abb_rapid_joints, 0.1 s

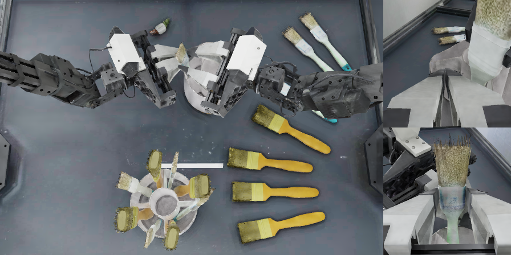R joints -18 8 42 16 -39 -19, 169 0 169, 41 88 -25, 91 -38 15, 26. L joints 23 25 40 0 -58 0, 204 3 110, 41 -90 -12, -91 -42 1, 0. Camera -148 -4 822, 28 0 -96, -1 -100 0
T_ROB_R: MoveAbsJ [-17.7,8.5,42.3,15.6,-38.5,-19.4], vmax, fine, tool0;
T_ROB_R: g_MoveTo 25.5;
T_ROB_L: MoveAbsJ [23.1,24.6,40.1,0.2,-57.9,-0.2], vmax, fine, tool0;
T_ROB_L: g_MoveTo 0.0;

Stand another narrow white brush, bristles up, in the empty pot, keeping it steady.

T_ROB_R: MoveAbsJ [-17.7,10.2,44.0,14.6,-41.2,-17.9], vmax, fine, tool0;
T_ROB_R: g_MoveTo 0.0;
T_ROB_L: MoveAbsJ [22.8,25.9,41.4,0.3,-55.8,0.2], vmax, fine, tool0;
